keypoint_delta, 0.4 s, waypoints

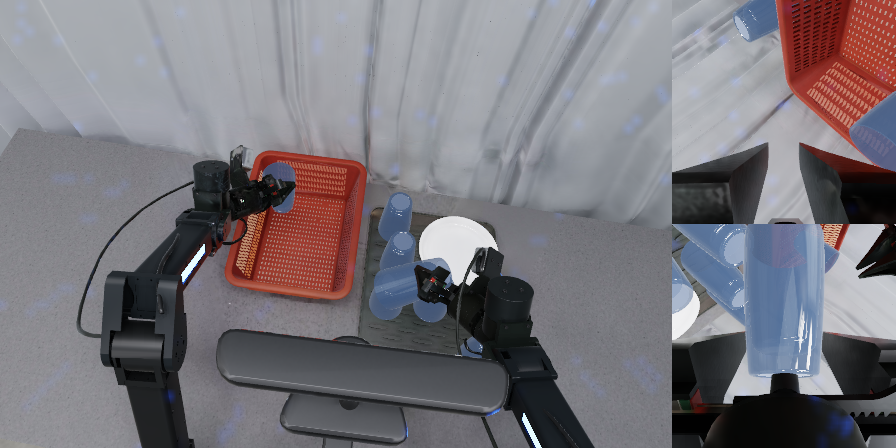R 183 782 341, -42 50 76, -72 -69 5, 63. L -80 821 551, 69 42 59, -63 75 19, 23. Camera 1048, 2 87 50, 100 -2 0

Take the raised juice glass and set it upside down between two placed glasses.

R496519469533491499574577493 L494506552450537500462568496
